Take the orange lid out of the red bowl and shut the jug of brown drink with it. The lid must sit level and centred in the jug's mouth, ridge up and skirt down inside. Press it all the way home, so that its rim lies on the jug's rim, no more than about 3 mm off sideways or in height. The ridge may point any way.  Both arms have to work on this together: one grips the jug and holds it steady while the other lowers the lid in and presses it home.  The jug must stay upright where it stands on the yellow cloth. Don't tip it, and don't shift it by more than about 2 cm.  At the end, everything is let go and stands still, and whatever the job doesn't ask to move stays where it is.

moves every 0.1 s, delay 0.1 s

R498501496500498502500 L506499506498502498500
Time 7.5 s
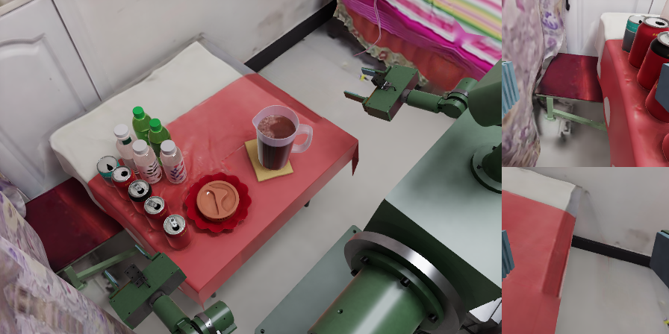C559 R574719458433537564559474576086e694714373 L421735327434539564569498572086e526725223

R495501493500497503500 L510498510495503495500
R493503488500496505500 L516496517492504493500
R490503485500495507500 L521495523491505491500
R490505483500494507500 L522494525490506491494
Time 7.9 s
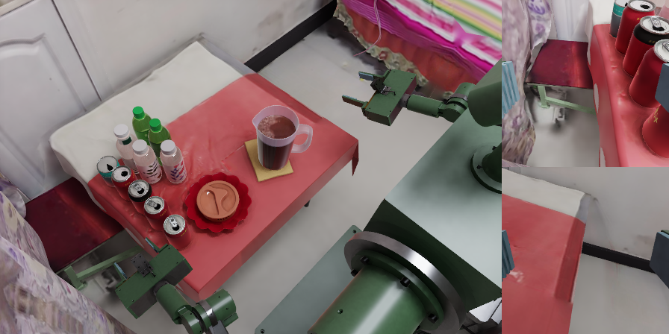C559 R572720454428533560557478580086e698712372 L427735333442551563573499568086e520727227

R490505483500494507500 L522494525490506491494
R494503490500496504500 L513495517494504494500
R494502490500496504493 L514494517493504495492
R491503486501494506493 L520496521490505493492
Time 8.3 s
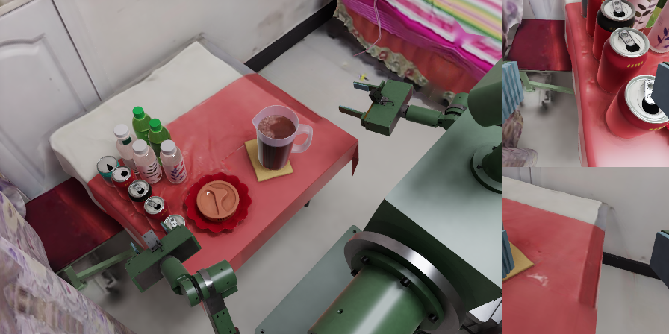C559 R568723447421527554552484584084e702709373 L436733342453565560578499562079e509730240

R493503490501496505500 L514494518494504495500
R493502490500496505500 L514496517493504495491
R490503485500494506500 L520499521489505492492
R493502490501496504500 L514496518493503495500
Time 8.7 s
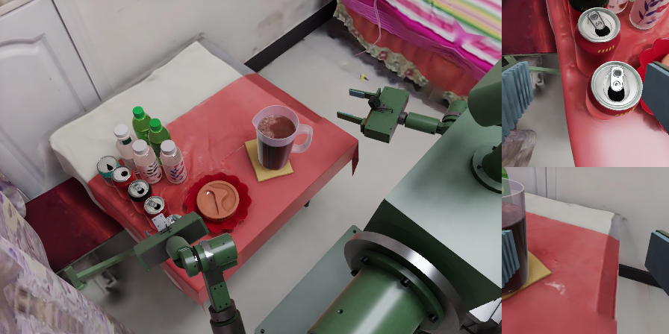C559 R565725441415521548546488588080e706707377 L443732349464577553583500556067e502730254

R493501490500496505492 L514498518493503496492
R490502486500494507492 L521503522490505493492
R493503490501496504500 L515499518494504495500
R493502490501496504500 L514502517492504496491
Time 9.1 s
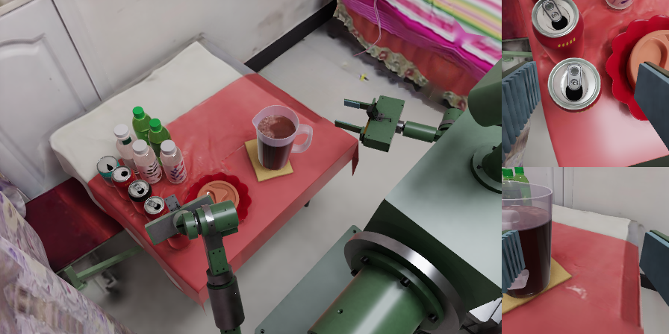C559 R563727435410516542541492591073e708705381 L451732358474585545586499550059e497727271

R490503485500495506500 L520508521488505494492
R492502490500496505500 L515503518493504495500
R492501490500496505493 L514506516493504496492
R490502486501494506493 L519512520489505495492
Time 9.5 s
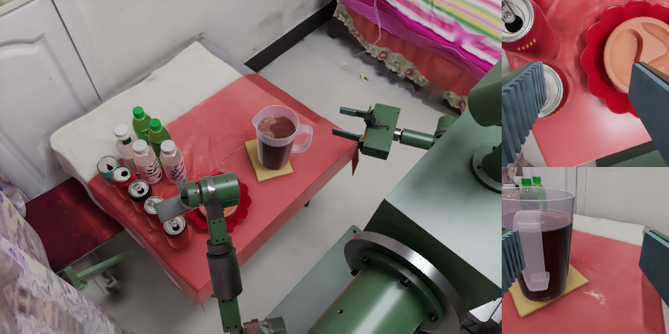C559 R560729429407509536535495593070e707705385 L458735364483592535590500544049e494724283

R492502490501496505500 L514508516492504496500
R492501490500496505500 L513510514492504496493e489490518
R490502485500494506500 L517517518488505495493e487487522
R492501490501496505500 L512511514492504497500
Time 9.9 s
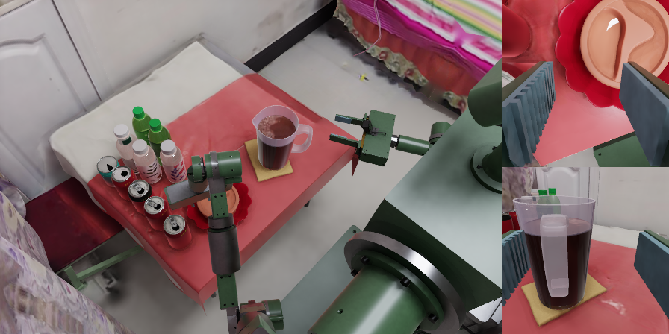C559 R557730424404502529529498596066e706706390 L465741371491597521593500537040e492720292

R494501493501497504500 L510509512495503498500
R494501492500497504500 L511514511495503498500
R494500493500497503500 L510513511496503498500e491494507
R494499495501498503500 L508510509497502498500e487494505
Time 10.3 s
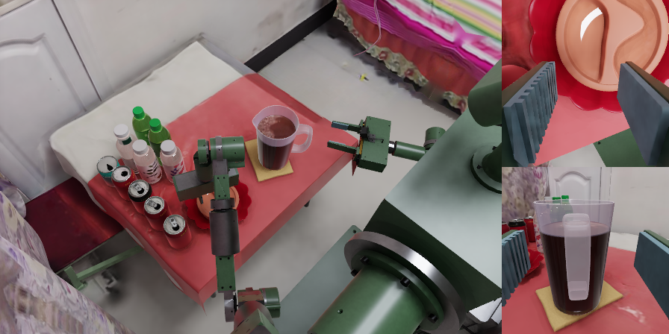C559 R555732420403497524524500597066e704708393 L470746376495599512595501532038e490716297

R496499497 L503506505
R497499498501499501500 L502505505499501500500
R496499498500498502500 L504506505
R497499499 L504505504500501500500
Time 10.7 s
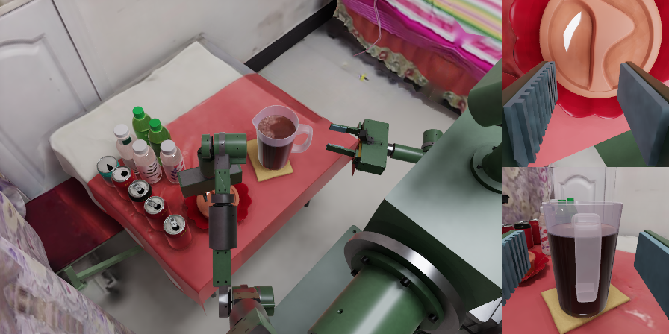C559 R554732418403494522522500598066e703708394 L471750378496599510596501529038e487715299

R497498499 L503504504e490498499
R497498499501499501500 L502503503500501499500e488497499
R497498499 L501503503
R497498499 L502503503
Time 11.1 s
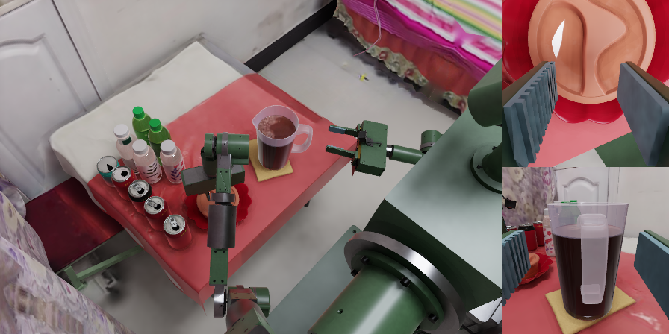C559 R553733417402493521521501598066e702709395 L473751380497599510596500527038e485714298

R497498499500499502500 L503503503
R498498500 L502502502
R498498501 Le493498499
R498498501 Le493498500
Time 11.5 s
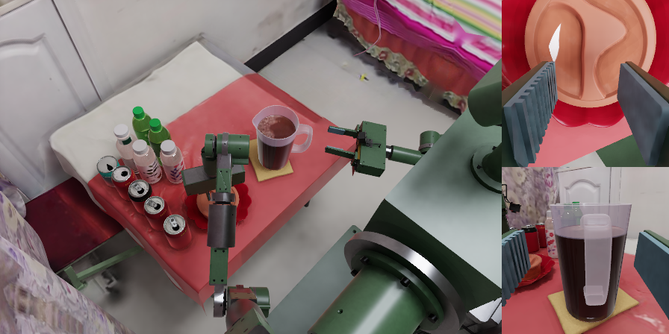C559 R553733416402492520520502598066e702709395 L474752380497600510596500527038e485714299

R499498501
R499498501
hold
hold
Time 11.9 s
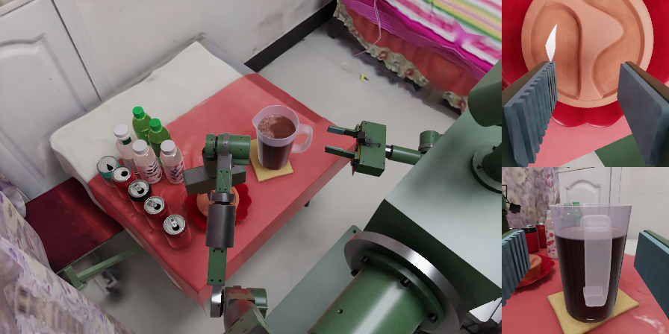C559 R552732416402492520520501598066e702709396 L474752380497600510596500527038e484714298

hold
hold
R493501506501499500492 L500509499500501500500
R485502511501498500492 L501519498
R481501513500497500493 L501522498
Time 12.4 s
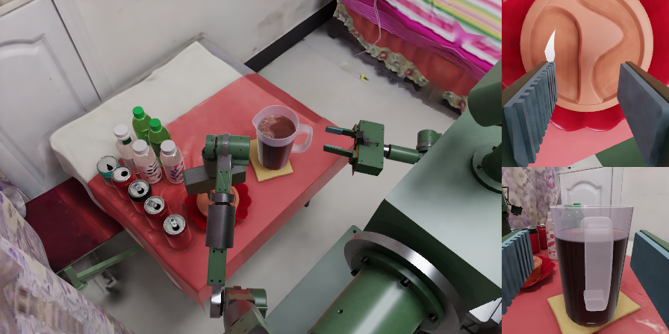C559 R550732418402491518518501598060e700710398 L474754381497599510596500527038e484714298

R482501511500498500495 L502520498
R485501508501498500500 L501517498
R492500504 L501509499
R493499502500500500495 L500507499
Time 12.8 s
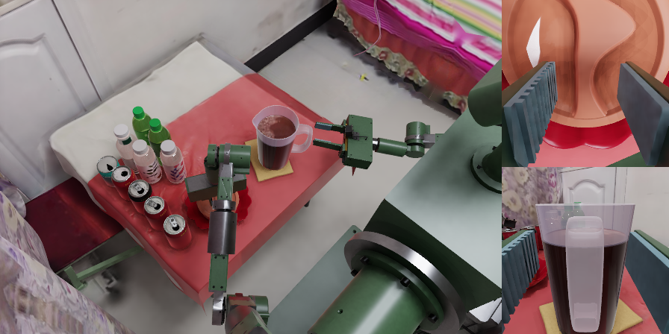C559 R544733422402491515515500599055e695712404 L474762380498599510596500527038e484716295

R492500502500500500495 L500509500e495500498
R491500501 L500509500e495500498
R493500501 L500507499
R494500501 L500505500
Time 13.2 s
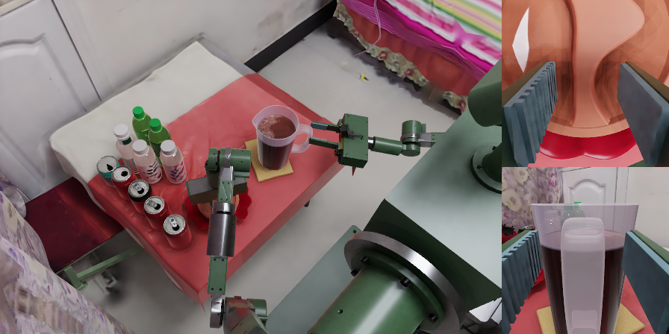C559 R541733422402491515515500599050e692714406 L475765380498599510596500526038e484717294

R496500501 L500503500
R497500501 L500503500
R496500501 L500505500
R495500501 L500505500
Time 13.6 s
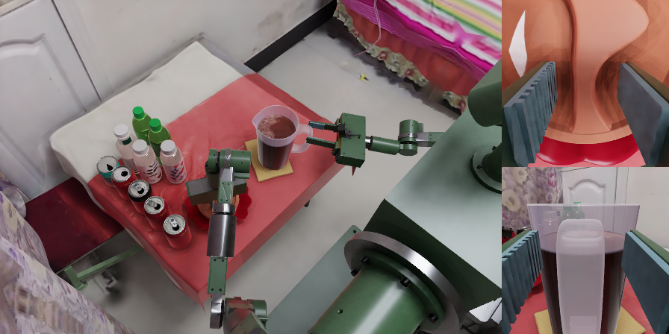C559 R539733423402491515515500599050e691714406 L474767380498599510596500527038e484717293

R496500500 L500504499
R498500500500500500460 L500502500499501500462
R500500500500500500460 L500500500499501500462
R500500500500500500465 L500499500500500500478
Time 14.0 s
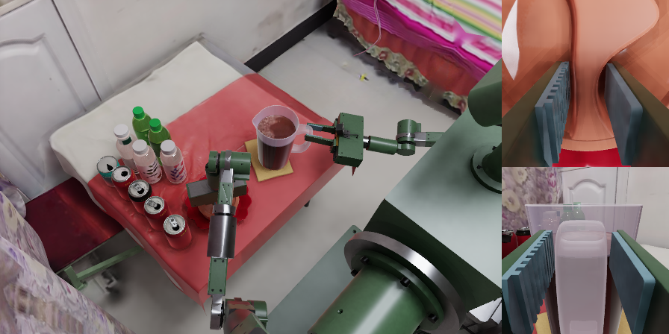C559 R538733423402491515515500599031e689715406 L474769380498600509597500526018e484717293

R500500500500500500474 L500500500500500500486
R500500500500500500474 L500500500500500500486
R500500500500500500474 L500500500500500500486
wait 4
L500487500
L500473500
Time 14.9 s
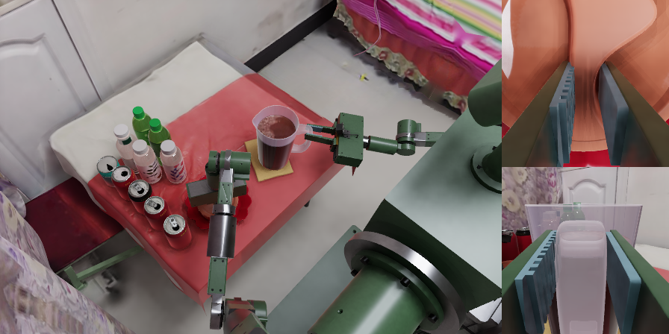C559 R538733423402491515515500599027e689715406 L474768380498600509597500526015e484717293

L502459503501501500490
L504450505500503500490
L507448509500505500490
L509448511501506501490
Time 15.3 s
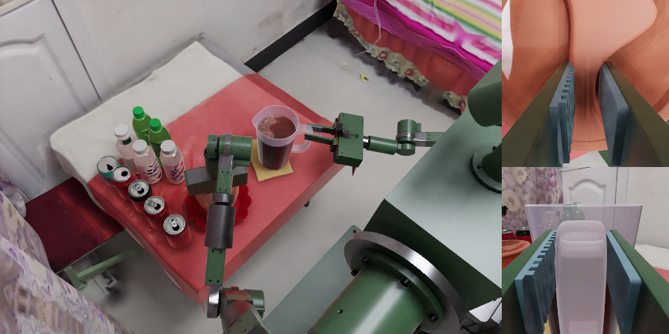C559 R538733423402491515515500599027e689715406 L475750380498600509597500523015e482713299

L512450513501506501490
L514451516500506500490e489474529
L515451516500506500490e485470530
L513450516501506500490
